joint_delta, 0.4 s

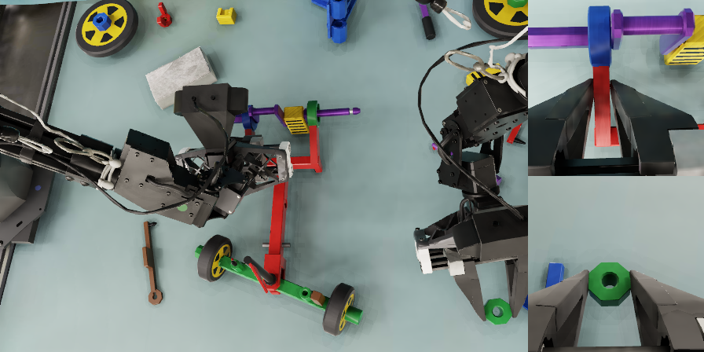R joints -3 4 60 61 63 -155, -149 -283 51, -78 -15 -60, -20 98 2, 27. L joints -10 30 7 42 70 -124, 57 35 41, 67 4 -74, 4 -100 -1, 10. Camera -244 -205 707, 34 29 -89, 10 -96 -27

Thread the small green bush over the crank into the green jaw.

R511419437296470600489 L500500500500500500490
